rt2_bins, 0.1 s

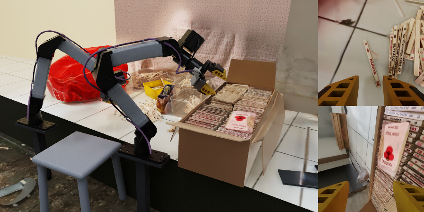R 133 -549 306, 9 -84 -54, -7 53 -84, 56. L 314 57 67, 57 18 -80, 21 -98 -7, 28. Camera -809 -776 614, 83 41 -38, 45 -90 0

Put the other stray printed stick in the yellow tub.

0 128 128 128 128 128 128 100 128 128 125 129 128 128 178
